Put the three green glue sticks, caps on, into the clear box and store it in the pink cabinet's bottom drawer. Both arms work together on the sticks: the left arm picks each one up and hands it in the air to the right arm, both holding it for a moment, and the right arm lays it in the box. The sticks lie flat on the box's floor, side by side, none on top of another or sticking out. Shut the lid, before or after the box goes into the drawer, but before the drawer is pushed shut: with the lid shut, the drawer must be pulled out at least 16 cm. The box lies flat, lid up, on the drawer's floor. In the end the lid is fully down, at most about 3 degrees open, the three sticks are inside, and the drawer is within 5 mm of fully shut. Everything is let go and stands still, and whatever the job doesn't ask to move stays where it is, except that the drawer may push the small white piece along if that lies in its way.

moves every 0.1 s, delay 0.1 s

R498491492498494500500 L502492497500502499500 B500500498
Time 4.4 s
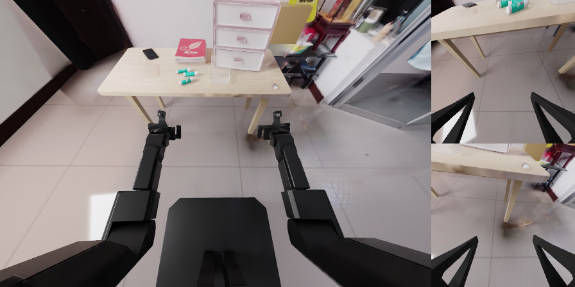C560 R573627351509551585599485499099e580604232 L440628349493552585599512501099e433605231

R492482484496488500500 L503482495501504499500
R495469478498484500500 L503471493503506499500
R494466475498483500500 L502467491503506499500
R495465474497483499500 L503463490503507499500
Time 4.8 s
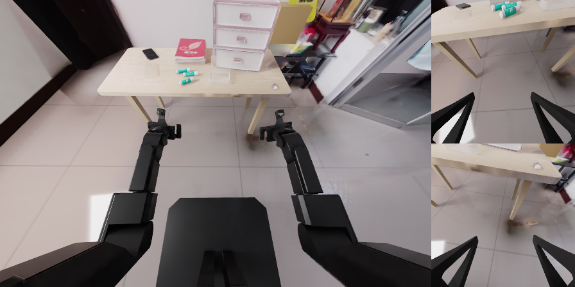C560 R570622344494558581598487517099e588602229 L443623348500554584599509494099e431605230

R495464475497482500500 L505459489503508498500
R496463475498482499500 L502456489504508498500
R497465474498483499500 L501456488504508499500
R495467473497483499500 L502457488504508499500
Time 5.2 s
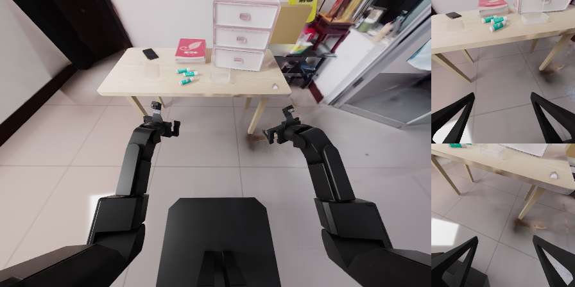C560 R567609334473563573591490541099e601596226 L446610343513553584598505482099e426603228

R495468474496483499500 L504457488504508498500
R495467475497482499500 L503458488503508499500
R495467476497482499500 L503457489504508499500
R495467476497483499500 L502458491505507499500
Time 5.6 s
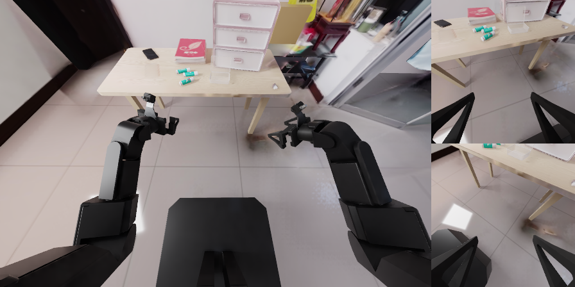C560 R564600324458567561580495560099e611590225 L450599339525552581596501470099e422601228

R495465477498483499500 L502458494505506499500
R493469478498483499500 L503463495504506499500
R494473480498484498500 L502466496505505499500
R494484488499490499500e520477507 L499477498504502500500
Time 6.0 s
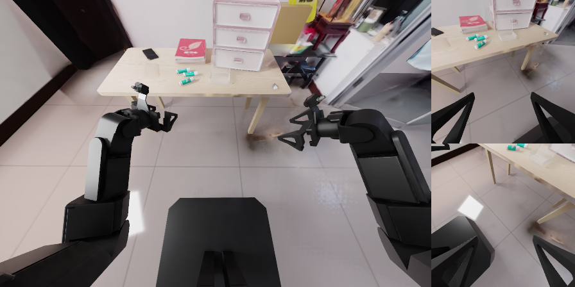C560 R563586314444570544563501578099e623579227 L453586334536550579591498460099e417599230

R496495495501496499500e512486503 L497486500503500501500
R496502495 L497491501
R496502496 L497491501
R496502497 L497491502
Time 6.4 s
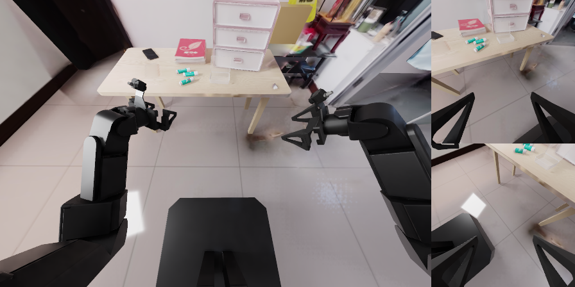C560 R563583313442570542559500581099e627574229 L453583334537549579591498458099e416599231

R496502497 L497491502
R497502498 L497493501
R498501498 L498497500
hold
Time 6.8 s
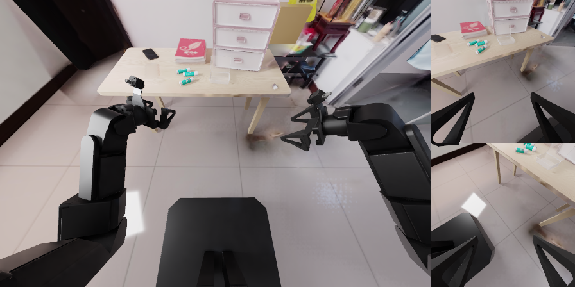C560 R562583312442570541558500582099e627574229 L452581334537548580591500458099e416598231

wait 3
B504502498
B508505496
B513507495
B516509494
B518510493
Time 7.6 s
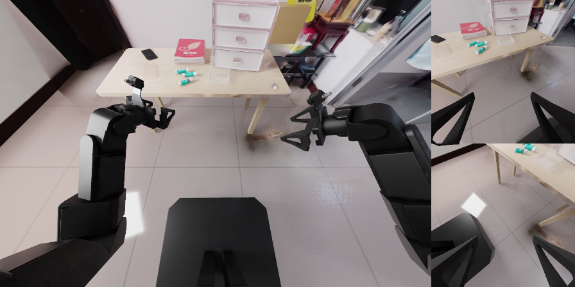C560 R562583313442570541558500582099e627574229 L452581335537548580591500458099e415598232

B518511493
B518511493
B518511494
B518511493
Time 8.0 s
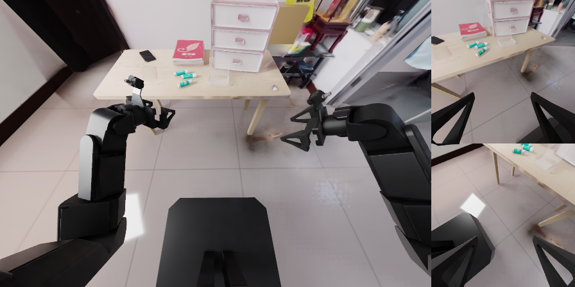C560 R565585311442570541557500582099e630575228 L455583333536548580591500459099e419600230

B518511493
B518511493
B518511493
B518511493
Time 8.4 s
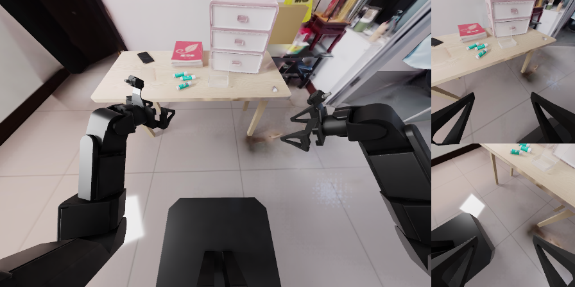C560 R562586318442570542558500581099e627577234 L452584341537548579591500458099e415602238

B518511493
B518511493
B518511493
B518511494
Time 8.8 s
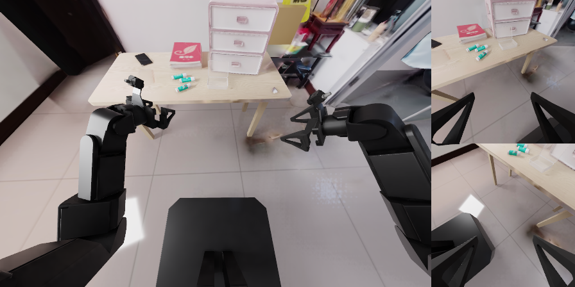C560 R558581317442570541557500582099e623572235 L448579339536548580591500459099e412597236

B518511494
B518511493
B518511493
B518511493
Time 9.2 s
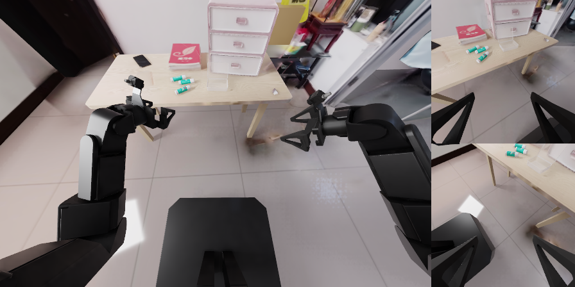C560 R563582315442570541557500582099e628572233 L453580337536548580591500459099e417597234

B518512493
B518512493
B518512493
B518511493
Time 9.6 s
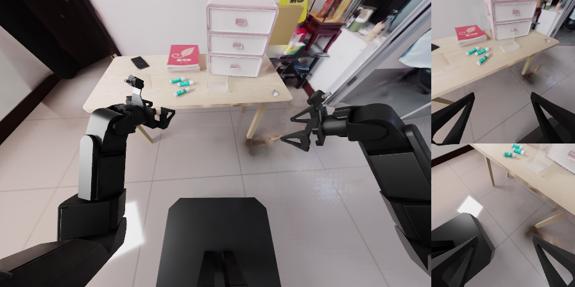C560 R563583311442570540557500582099e629574229 L453582333536548580591500459099e417599229

B518511493
B518511493
B518511493
B518511493
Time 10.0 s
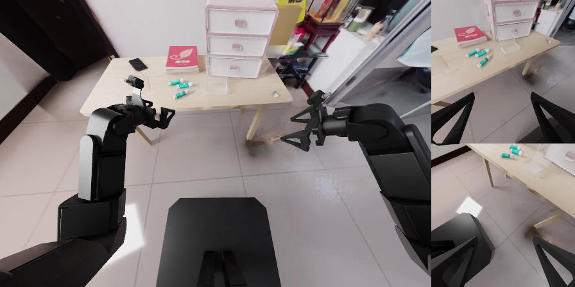C560 R559583314442570541557500582099e625574231 L449581336536548580591500459099e413598232

B518511493
B518511494
B518511493
B517511493
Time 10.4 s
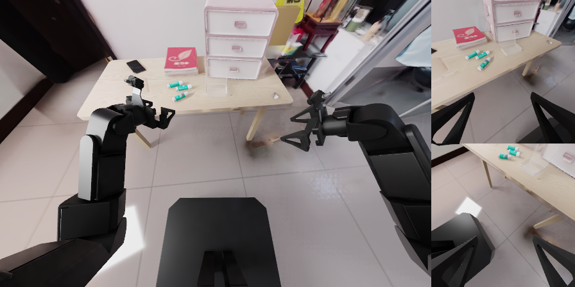C560 R562584319442570541558500582099e627574235 L452582341537548580591500458099e415599238

B517511493
B517511493
B518511493
B518511493
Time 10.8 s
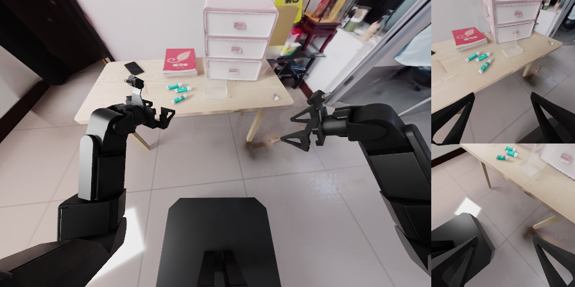C560 R562585312442570541558500581099e627575228 L452583334537548580591500458099e415600231

B518511493
B518511493
B518511494
B518511494
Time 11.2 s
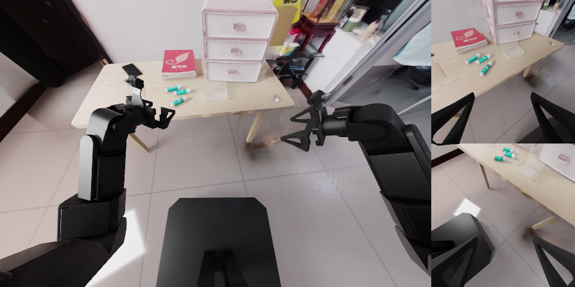C560 R561582315442570541557500582099e627572232 L451580337536548580591500459099e415597233

B518512493
B518512493
B518512493
B518511493
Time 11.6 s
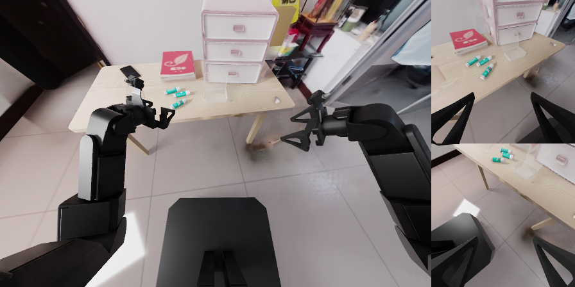C560 R563586319442570541557500582099e629577236 L453584341536548580591500459099e417602237

B518511493
B518511493
B517511493
B517511493
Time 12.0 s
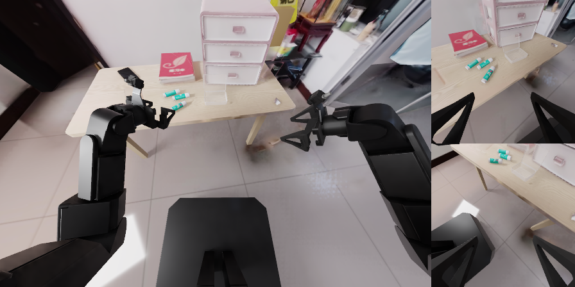C560 R563585316442570541558500582099e628575232 L453583338537548580591500458099e416600235

B517511493
B518511493
B518511493
B518511494
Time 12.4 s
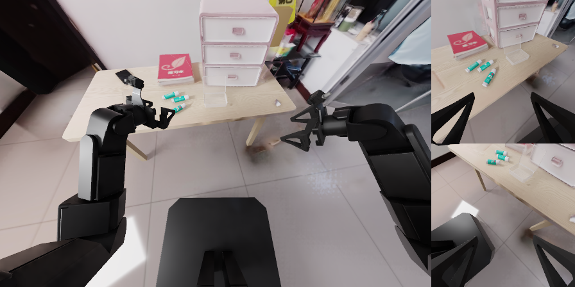C560 R562583317442570541558500582099e627574233 L452581339537548580591500458099e415599236

B518511493
B518511493
B518512493
B518512493
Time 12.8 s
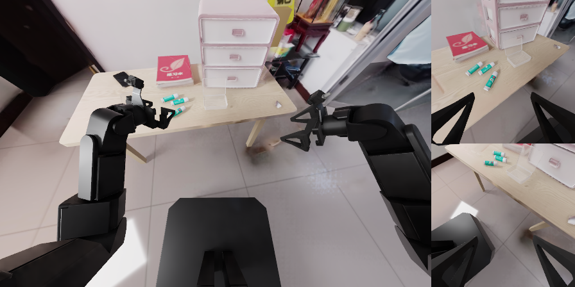C560 R562584314442570542559500581099e626575230 L452582338537548579590500457099e414599235

B518512493
B518511493
B518511493
B517511494
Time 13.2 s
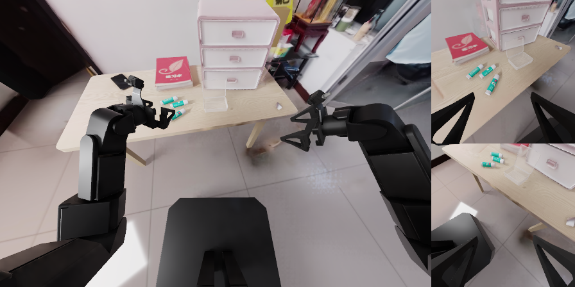C559 R564583314443570542559500581099e628573230 L455581338538548579590500457099e416598236

B517511494
B517511493
B518511493
B518511493
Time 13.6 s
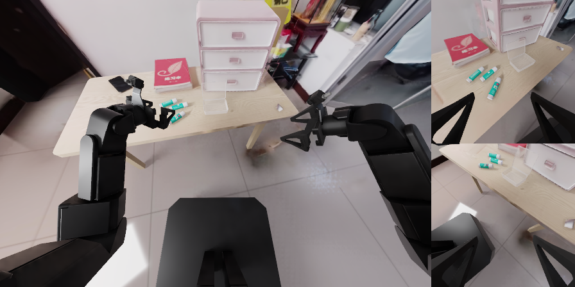C560 R561584314442570542558500581099e626574230 L451582337537548579591500458099e414599234

B518511493
B518512493
B518512493
B518512493
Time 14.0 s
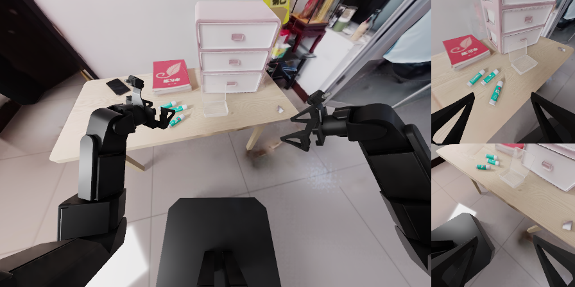C560 R562584316442570541558500582099e627575232 L452582338537548580591500458099e415600235

B518511493
B518511493
B517511493
B517511493
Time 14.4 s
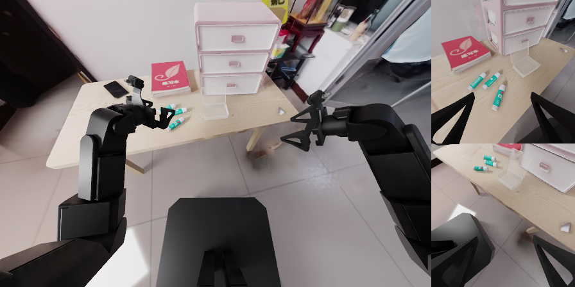C560 R563580315442570540557500582099e629570232 L453578336536548580591500459099e417595233

B517511494
B517511494
B518511493
B518511493
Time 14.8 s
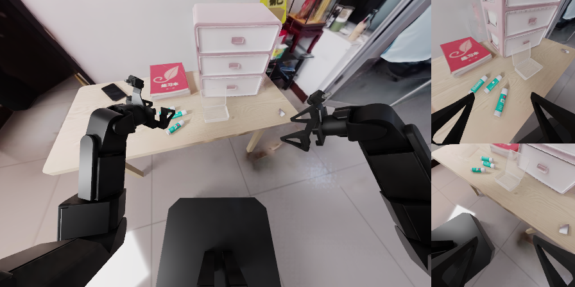C560 R563585315442570541558500582099e628576232 L453583337536548580591500459099e417600234

B518512493
B518512493
B518512494
B518511493
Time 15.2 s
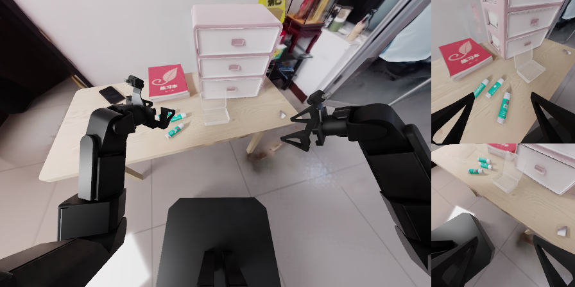C560 R563585315442570541558500581099e628576231 L454583338537548580591500458099e416600235

B518511493
B517511493
B517511493
B517511493
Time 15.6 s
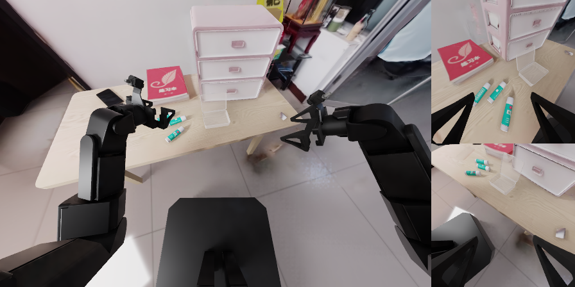C560 R561579315442570541558500581099e626570231 L452577338537548580591500458099e414595235

B517511493
B518511493
B518511493
B518512493
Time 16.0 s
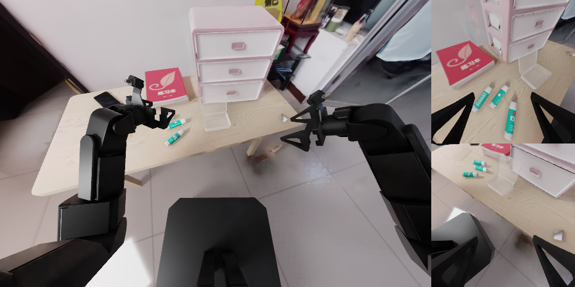C560 R563581313442570541558500581099e628572229 L454579336537548580591500458099e416597233

B518512493
B517512494
B517511493
B517511493
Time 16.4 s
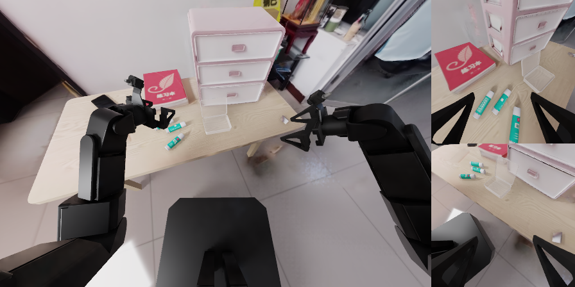C560 R561586314442570541558500582099e626577231 L451584337537548580591500458099e414601234

B513509495
B509506497
B505504499
hold
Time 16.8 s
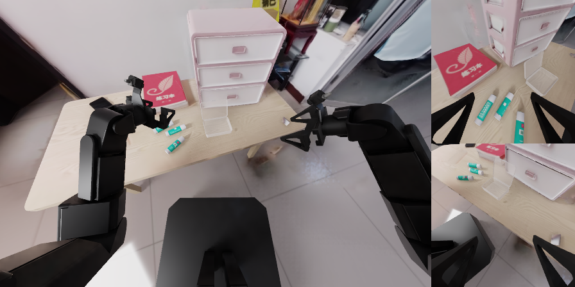C560 R562584312442570541558500581099e627574228 L453582335537548580591500458099e415599232

hold
hold
hold
R486502503504496498460 L501503495498502501461
R473503506509492496460 L501506490496503502461
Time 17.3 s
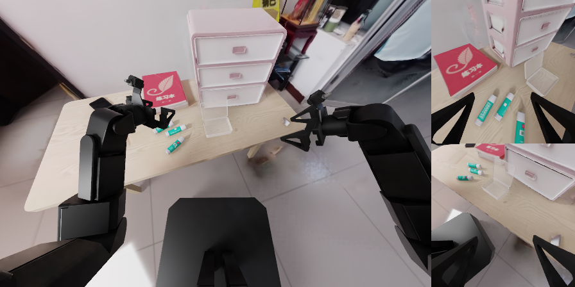C560 R560580316443571541558498582093e625571233 L451578338537548579591499458093e413595236

R459501507511489497470 L500507487496503504475
R456499508513489498490 L501508484495504504495
R468499505509492499500e487511517 L502506487497503502500
R469499504508492499500e487510518 L501506487497503503500
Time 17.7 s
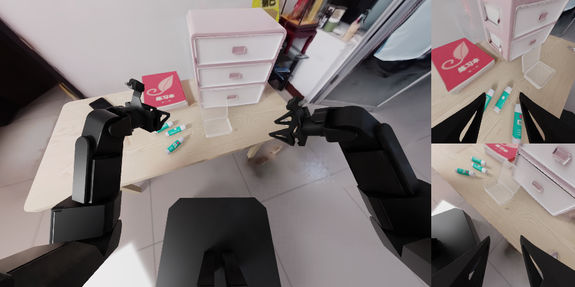C560 R548582318442569544547483587054e619576239 L450580335538554575589500455059e411594234

R466501507511490496500 L503510482494505504500
R469498506509492499500 L502508484495504504500
R466499505508492499500 L502508484495504504500
R466502507511491496500 L505511481494505504500
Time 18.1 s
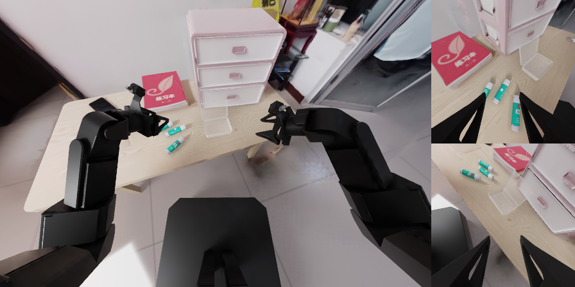C560 R538583320441566546536470588054e613580245 L450582330539560570587500451059e407592232

R469498506508492499500 L504509484496505503500e483490493
R467499505507492500500 L504509484495505503500e481488493
R466501508511490497500 L502512481494505505500
R470500507508492498500 L504510484495504503500
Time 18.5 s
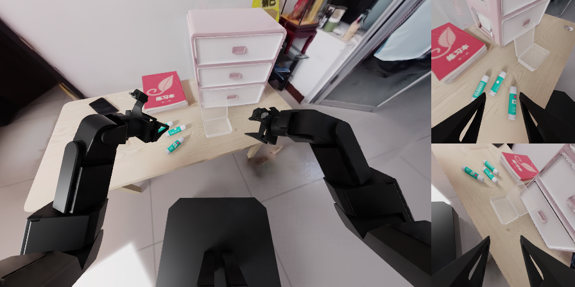C560 R527584322439563549524456586054e607584251 L450585324539566564584501447059e402589230

R467500506507492499500 L505513484495505503500e486491493
R466503509510491496500 L504515484495505504500e482487493
R471502507507493498500 L501515485495504504500
R467500506507492499500 L504516486496504502500
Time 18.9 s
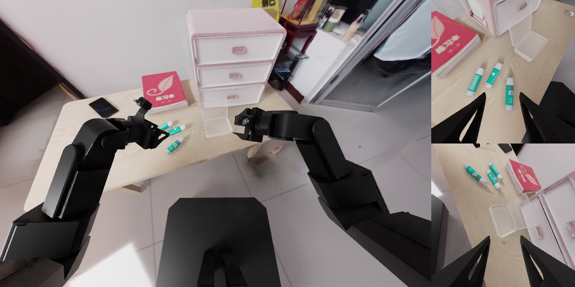C560 R515585324437559550512444582054e599587257 L450590319539572557582501443059e397585227

R466503508510491496500 L505519485496504502500
R470501506507492498500 L503519487495503502500
R469499504506492499500 L501516491496502501500e490492496
R475503507508494496500 L500514496e490492498
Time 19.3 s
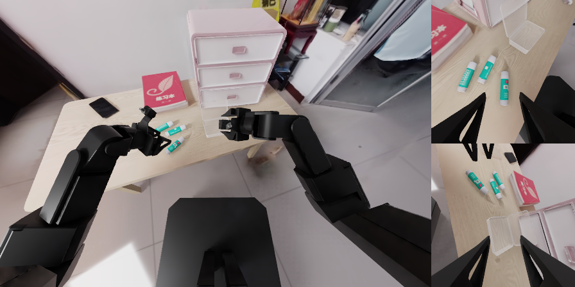C560 R504586326434556550501434576054e592588263 L451594315540575553580500439059e396584225

R474502506507494497500 L498517494497501503500
R477499503504494499500 L500516495497500501500
R483500503503495499500 L501514496
R486500506504497498500 L500513497
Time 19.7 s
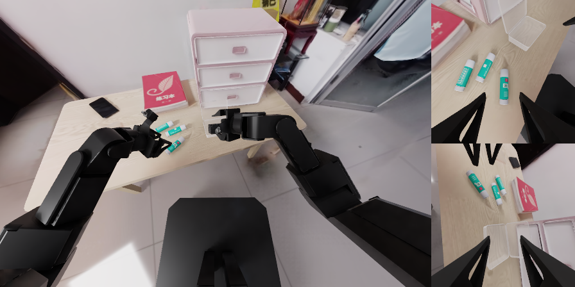C560 R497586327432555549494429570054e589588267 L451596315540575552579501438059e393582224

R485501504503497499500 L501513497
R485500503503497500500 L501512497
R489500504503498499500 L501511497
R489500503502497499500 L501511496
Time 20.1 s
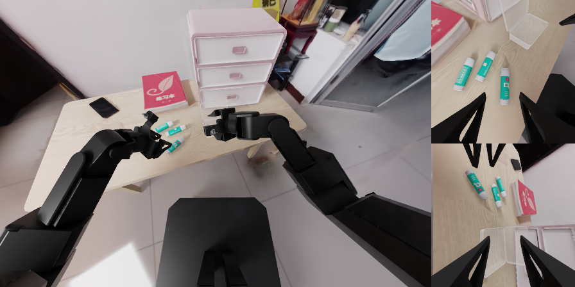C560 R493587328432554549489425566054e587587270 L451598315540576552579501439059e393582224

R488498504503497499500 L501511496
R489499504503498499500 L502512496e498499500
R492499503 L501510497e498499501
R494499502 L501509497497501501500
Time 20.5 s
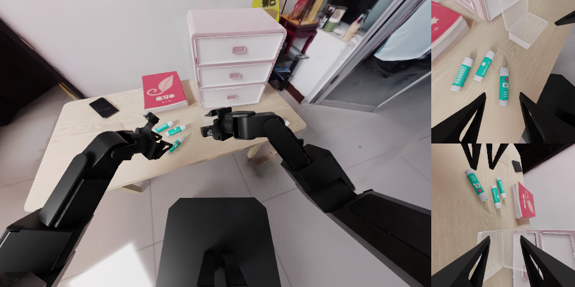C560 R491587329431553549486424563054e586586272 L451600314540575552579500439059e393582223

R496498503 L498507498
R496498502 L499506499
R496498502 L499505499
R496498502 L499505499
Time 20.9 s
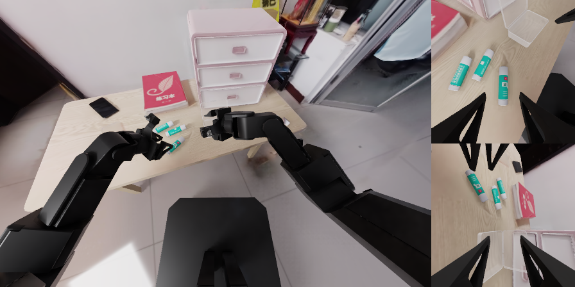C560 R490588329431553549486424563054e586586272 L451600314540576551579500438059e393582223

R497499502 L499504499
L499503500
hold
hold
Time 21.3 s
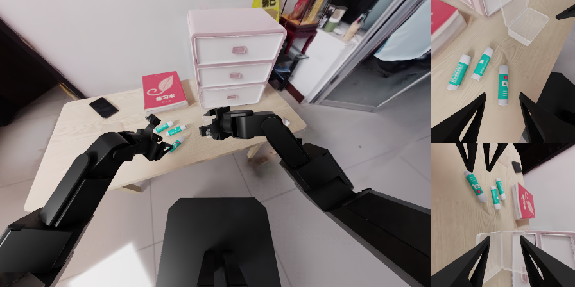C560 R490587329431553549486423563054e586586273 L451601314540577550579500438059e393582223

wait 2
L502508502500501500500
L504516504500502500500
L505522505
L505521505500501500500
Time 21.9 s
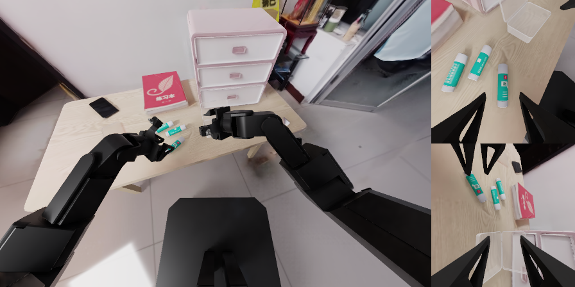C560 R490587329431553549486423563054e586586273 L452604314540577550578500437059e393582224

L507517505
L506514504
L505512504
L505512503
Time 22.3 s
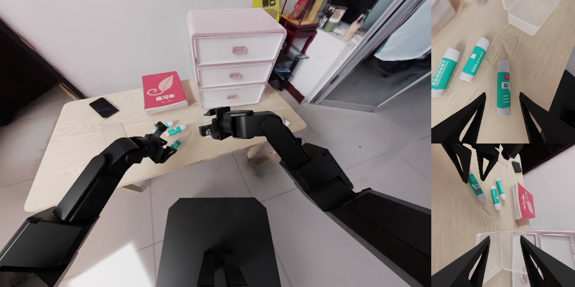C560 R490587329431553549486423563054e586586273 L452612315540578549577501436059e394583224

L505508502
L505503501
L504500501
L505499501
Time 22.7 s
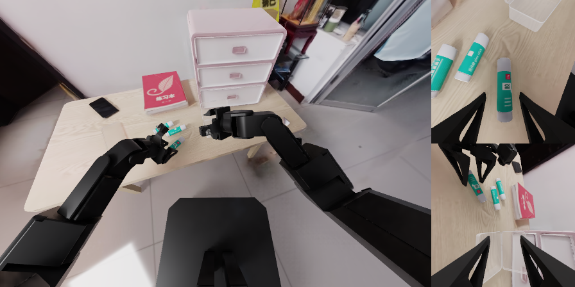C560 R490587329431553549486423563054e586586273 L452615316539578549577501436059e395583224

L505499501500500498460
L505499501500500498460
L503499501501500499469
L501499501501500500490
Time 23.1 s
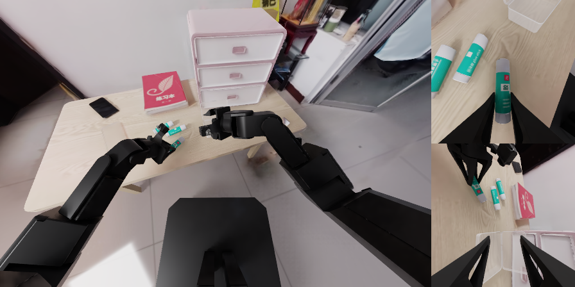C560 R490587329431553549486423563054e586586273 L453615316540577549577500436025e395584224

L501499501500500500492
L501500501500500500492
L501499501500500499492
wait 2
L499489501
L500478501
L506464506502506501490
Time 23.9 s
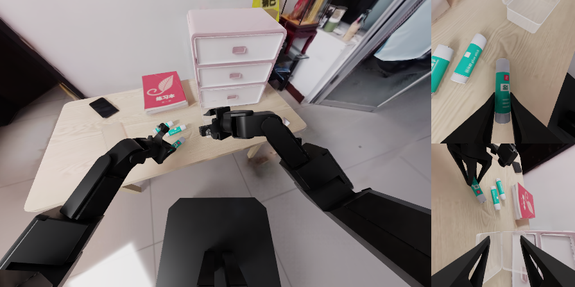C560 R490587329431553549486423563054e586586273 L453614315541578547577498436024e395584226

L513454511504512500490
L513463517505515501490
L515478516503517502490
L516491514500518501490
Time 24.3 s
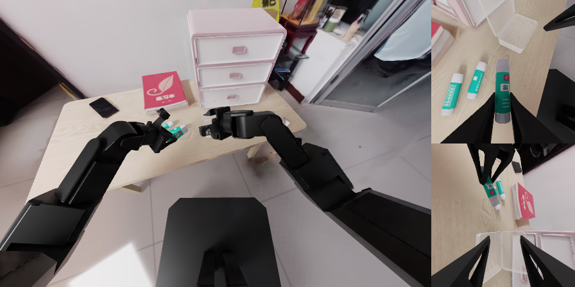C560 R490587329431553549486423563054e586586273 L459600320549576542566499425024e394581236

L512496517499516502490
L509497518499515503490
L512497517499516502490
L512497516499514501490
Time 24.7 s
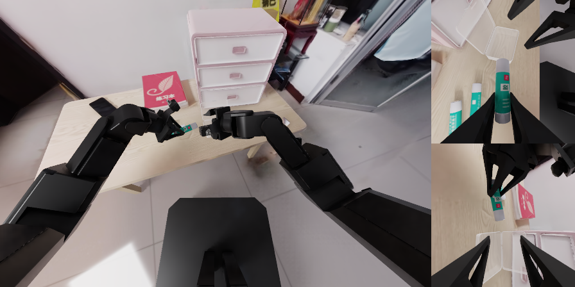C560 R490587329431553549486423563054e586586273 L467596325558576529544500410024e394577251

L510499514499511501490e500485531
L511500510499509500490e501487525
L505501506499506501490
L503502505
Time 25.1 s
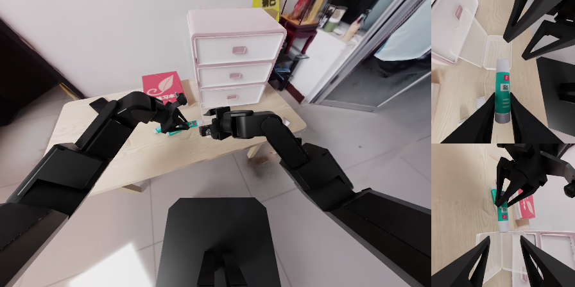C560 R490587329431553549486423563054e586586273 L472594330561577520530501405024e394573263

L505502503499502500490
L508501503499503500490e502495510
L508500504500503500490e501494511
L506500503500503500490
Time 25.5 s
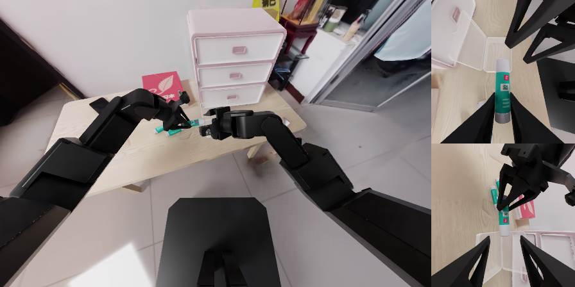C560 R490587329431553549486423563054e586586273 L474594332562577517526500403024e395571267

L505501503499502500490
L504501502
L503500500
hold
